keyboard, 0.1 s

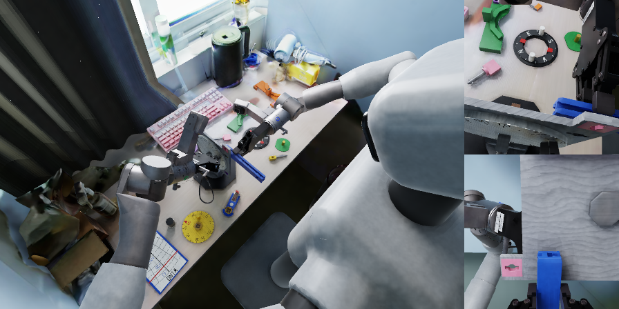R 16 609 374, -70 0 -72, 0 100 0, 23. L -43 629 366, 50 66 56, 83 -18 -53, 0. Camera 798, 0 85 52, 100 0 0

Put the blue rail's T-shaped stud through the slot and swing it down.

R> a1 s1 x23
